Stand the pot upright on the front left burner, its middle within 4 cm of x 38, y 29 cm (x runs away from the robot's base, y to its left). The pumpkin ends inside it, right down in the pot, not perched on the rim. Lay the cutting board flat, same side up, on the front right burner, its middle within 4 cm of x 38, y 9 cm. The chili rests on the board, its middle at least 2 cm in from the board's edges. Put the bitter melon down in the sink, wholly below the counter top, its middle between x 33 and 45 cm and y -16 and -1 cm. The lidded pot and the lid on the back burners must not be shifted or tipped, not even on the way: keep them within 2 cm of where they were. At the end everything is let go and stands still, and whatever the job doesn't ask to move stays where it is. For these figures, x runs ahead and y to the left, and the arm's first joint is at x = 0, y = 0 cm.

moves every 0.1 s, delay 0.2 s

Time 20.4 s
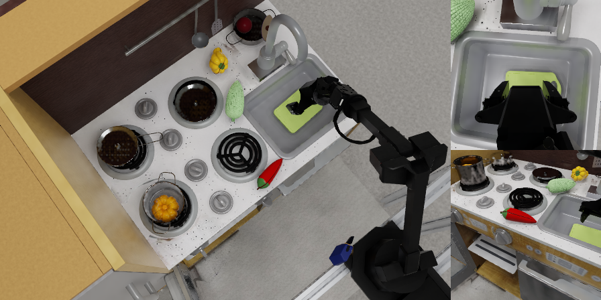C575 R551769352467592521429491430055

R506506505
R506505505
R507506505
R506505506
R505502505
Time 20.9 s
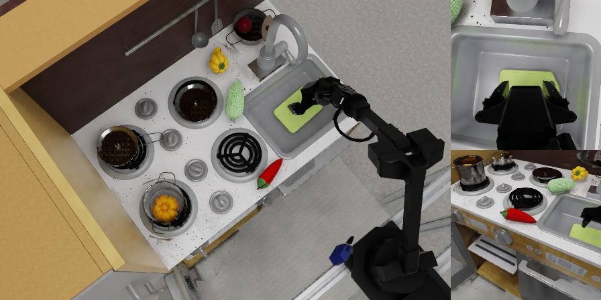C575 R552773353467592521429490430055

R504500503
R504498503
R503499503
R503499503
R503499503
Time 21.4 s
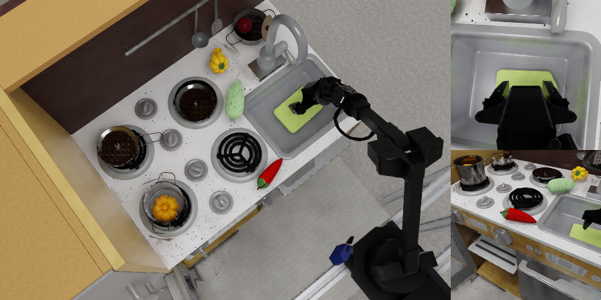C575 R553774353467592521429490431055

R503499502
R502499502
hold
hold
hold
hold
